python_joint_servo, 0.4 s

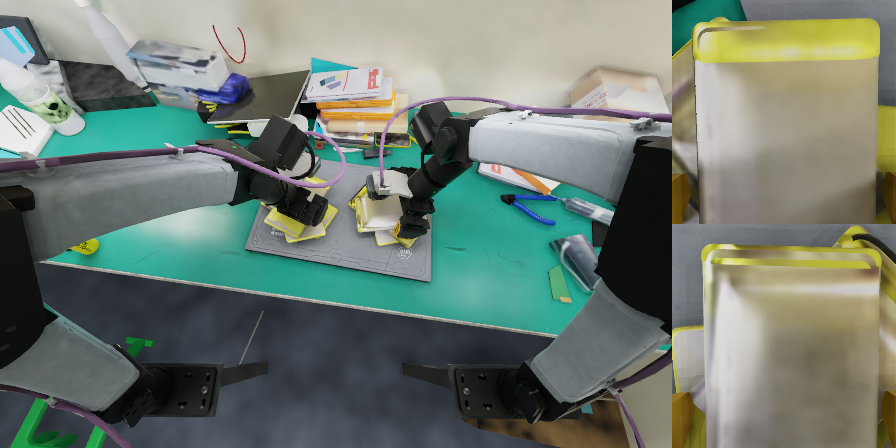R joints 19 115 78 -49 -24 -75, 338 -123 40, -7 41 -91, 99 10 -3, 93. L joints -33 108 69 -28 -2 -5, 357 86 45, 35 -19 -92, -47 -89 0, 93. Camera 58 1 552, 43 0 -90, 1 -100 0
right.servo_j([0.335, 2.000, 1.366, -0.856, -0.418, -1.315])
right.gripper.move(0.093)
left.servo_j([-0.575, 1.882, 1.197, -0.481, -0.035, -0.084])
left.gripper.move(0.093)

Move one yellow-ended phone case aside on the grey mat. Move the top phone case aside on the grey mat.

right.servo_j([0.335, 2.004, 1.371, -0.854, -0.418, -1.315])
right.gripper.move(0.072)
left.servo_j([-0.575, 1.885, 1.204, -0.483, -0.034, -0.084])
left.gripper.move(0.072)
